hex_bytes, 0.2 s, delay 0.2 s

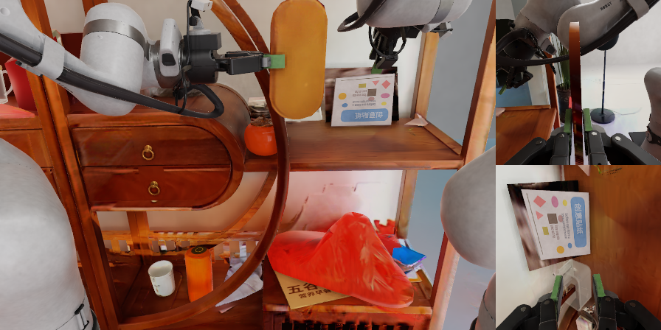R 305 135 899, 0 75 66, -8 66 -75, 35. L 50 91 677, 100 0 -7, -7 0 -100, 10. Camera 343, -2 40 92, 100 5 0

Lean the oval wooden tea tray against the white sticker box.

7638A87277916B4882886800800800800800800FED
